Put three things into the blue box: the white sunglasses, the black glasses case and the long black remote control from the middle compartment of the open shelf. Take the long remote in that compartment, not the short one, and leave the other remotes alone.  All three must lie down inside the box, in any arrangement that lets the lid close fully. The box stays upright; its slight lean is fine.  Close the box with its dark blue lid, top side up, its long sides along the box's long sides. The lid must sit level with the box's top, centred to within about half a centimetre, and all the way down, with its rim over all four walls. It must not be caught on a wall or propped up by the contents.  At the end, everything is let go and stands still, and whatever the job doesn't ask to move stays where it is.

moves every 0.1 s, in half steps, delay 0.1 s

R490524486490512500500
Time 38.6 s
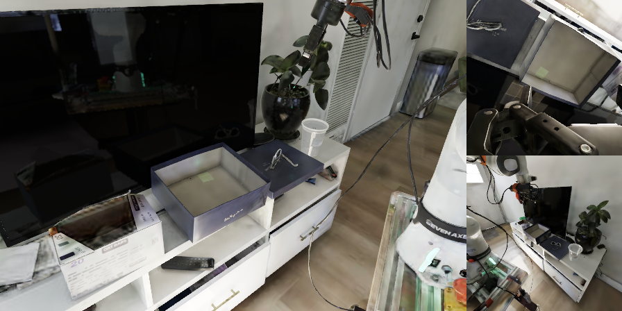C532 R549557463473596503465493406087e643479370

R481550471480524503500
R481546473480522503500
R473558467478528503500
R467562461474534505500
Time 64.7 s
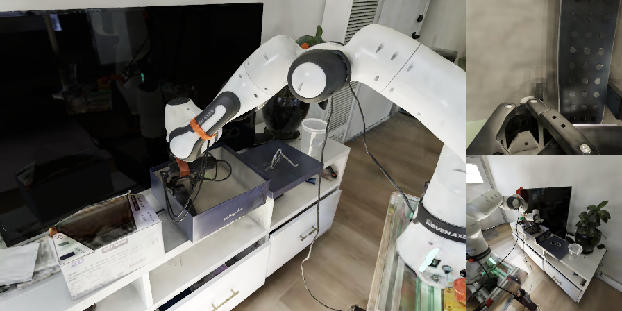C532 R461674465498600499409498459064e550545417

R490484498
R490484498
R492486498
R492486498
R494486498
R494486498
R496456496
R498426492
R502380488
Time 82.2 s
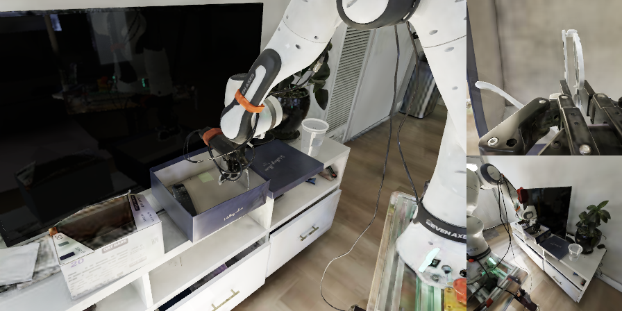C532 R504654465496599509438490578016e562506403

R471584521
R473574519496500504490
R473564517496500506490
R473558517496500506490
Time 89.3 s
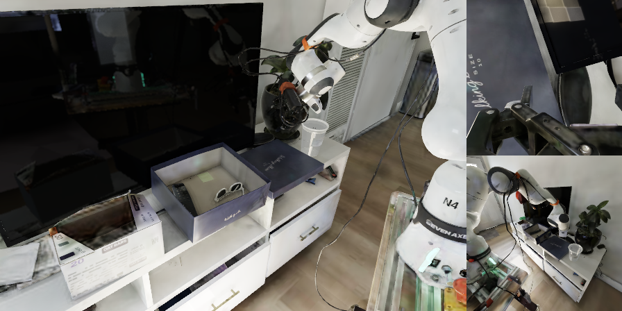C532 R543640543439577520471455584085e600516443

R477550539
R481546533494498498500
R485540529494498496500
R487536526494498496500
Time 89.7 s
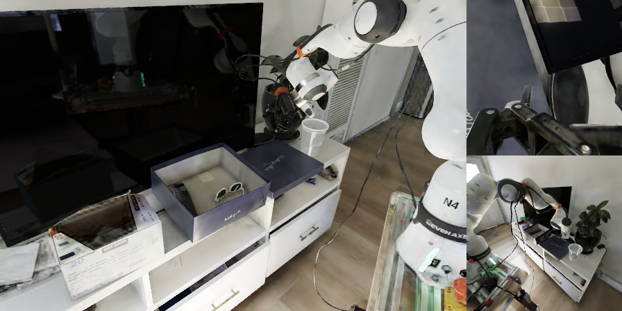C532 R540646549438576521471454584085e599525447

R491534522492500496500
R493532516492500496500
R494530512492498494500
R494528510494498494500
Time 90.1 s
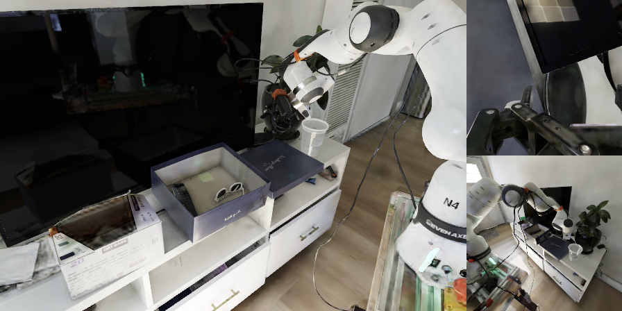C532 R538649552438575521472453584085e598530449

R494526510494498494500
R494526508494498494500
R496524504492498494500
R500520500492498494500
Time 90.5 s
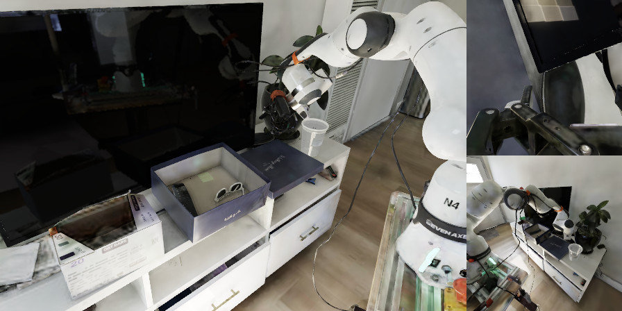C532 R537651554437575521472453584085e597533450

R502516496492498494500
R502514494492498494500
R504512492492498494500
R504512492492498492500
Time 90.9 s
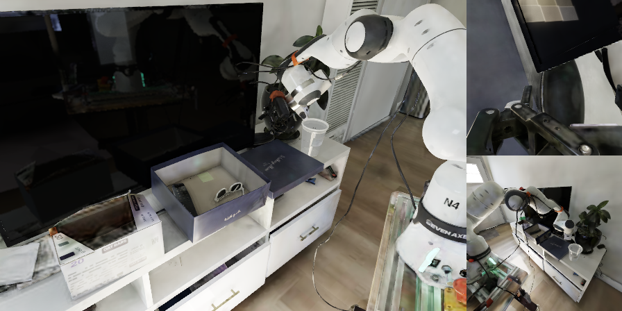C532 R537651555437575521472453584085e597534450

R504514492492498492500
R504514492492498492500
R502514490494498494500
R504514490494498494500
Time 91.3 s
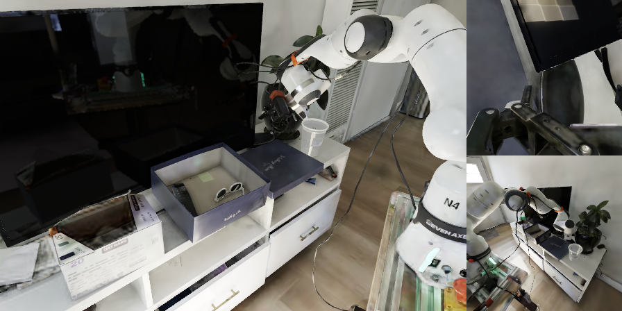C532 R537652555438575521472454584085e597534450

R504514490494498494500
R504512490494498494500
R504512490494498494500
R504510492494498494500
R504510492494498494500
R504508492494498496500
R502508494494498496500
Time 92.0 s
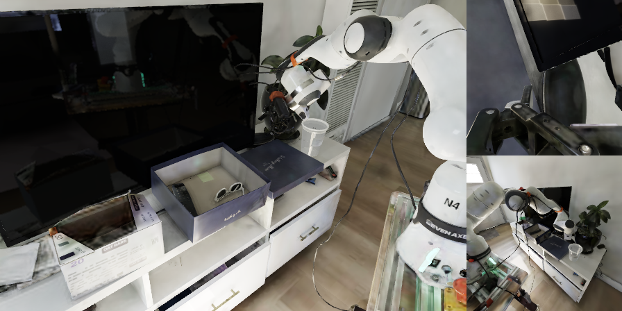C532 R537652555438576520471454584085e596534450

R502508494494498496500
R502508494494498496500
R502508494494500496500
R504508494494500496500
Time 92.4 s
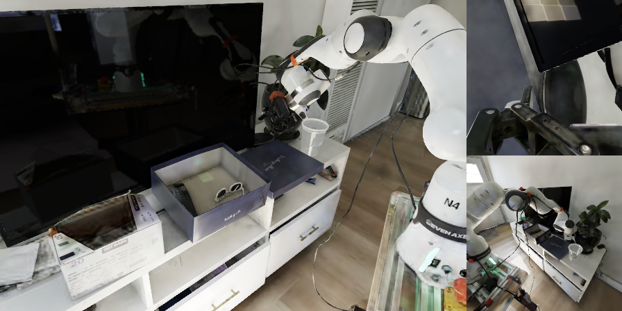C532 R537652555438576520471454584085e596535451

R504508494494500496500
R504508494496498496500
R502508494496498496500
R502508494496498496500
R492522502500500496500
R482536513504502496500
R479548519504504496500
R477552523506504496500
